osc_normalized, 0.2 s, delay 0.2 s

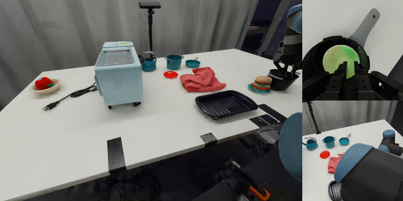R 401 -487 85, -27 -16 -95, -82 -48 31, 14. Camera 149 391 379, 74 -31 -60, -40 -91 -3

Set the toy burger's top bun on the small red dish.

[0.055, 0.106, 0.142, -0.005, -0.030, -0.176, 0.57]
